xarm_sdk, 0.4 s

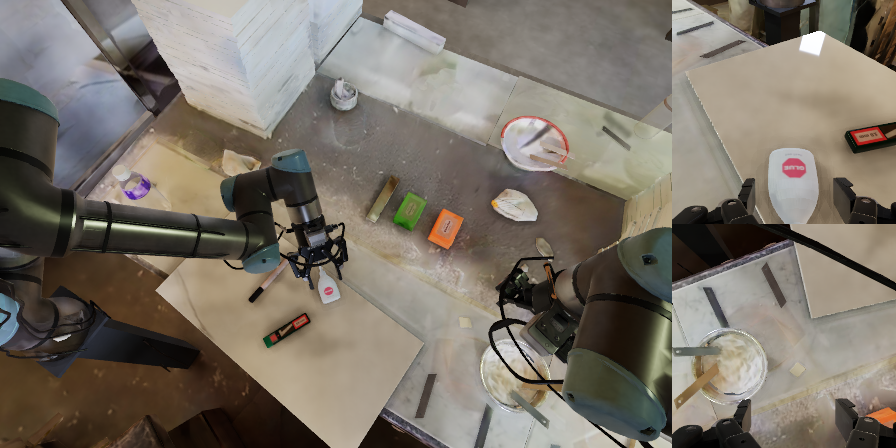R 475 -377 272, 0 0 -100, 35 94 0, 72. L 416 -14 50, -46 -52 -72, -76 65 0, 67. Camera 226 -151 907, 36 20 -91, 49 -87 0
right.set_servo_cartesian([475.0, -376.8, 272.4, 179.7, 0.1, 159.7])
right.set_gripper_position(703)
left.set_servo_cartesian([415.5, -14.4, 49.9, 179.7, -44.1, -130.6])
left.set_gripper_position(651)

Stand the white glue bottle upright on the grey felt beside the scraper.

left.set_servo_cartesian([408.0, -22.9, 38.0, 179.7, -44.1, -130.6])
left.set_gripper_position(656)
